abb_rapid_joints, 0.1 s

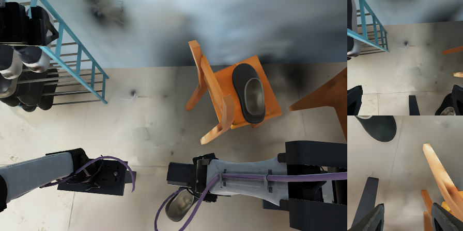R joints 88 110 46 -29 9 -20, 35 -50 388, 16 -5 -99, 94 31 13, 47. L joints 13 75 92 -80 5 11, 275 356 742, 46 1 -89, 1 -100 -1, 90. Camera 3 3 1079, 29 10 -95, 8 -99 -8
T_ROB_R: MoveAbsJ [88.1,110.4,46.3,-28.8,9.2,-19.6], vmax, fine, tool0;
T_ROB_R: g_MoveTo 46.5;
T_ROB_L: MoveAbsJ [12.6,74.8,91.7,-79.9,5.2,10.6], vmax, fine, tool0;
T_ROB_L: g_MoveTo 89.6;

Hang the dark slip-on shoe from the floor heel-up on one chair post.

T_ROB_R: MoveAbsJ [92.4,120.1,50.5,-24.5,11.2,-23.9], vmax, fine, tool0;
T_ROB_R: g_MoveTo 46.3;
